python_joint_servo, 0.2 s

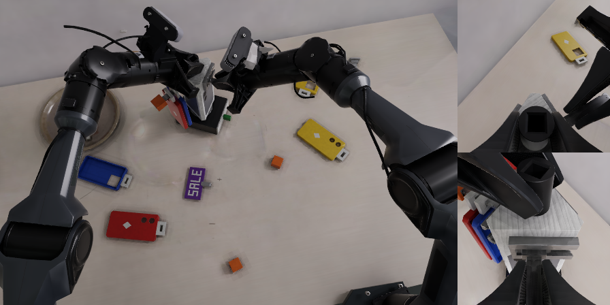R joints 5 125 -101 53 44 -77, 516 -56 178, 41 67 -62, 86 -51 1, 11. L joints -19 139 -131 -47 54 60, 545 -7 212, 38 -71 -59, -88 -48 1, 24. Camera 116 11 764, 37 -8 -92, -21 -98 0
right.servo_j([0.092, 2.173, -1.757, 0.922, 0.771, -1.336])
right.gripper.move(0.011)
left.servo_j([-0.328, 2.432, -2.283, -0.815, 0.935, 1.043])
left.gripper.move(0.024)

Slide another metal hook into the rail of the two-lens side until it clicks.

right.servo_j([0.097, 2.174, -1.761, 0.920, 0.775, -1.333])
right.gripper.move(0.000)
left.servo_j([-0.328, 2.429, -2.278, -0.816, 0.930, 1.048])
left.gripper.move(0.053)
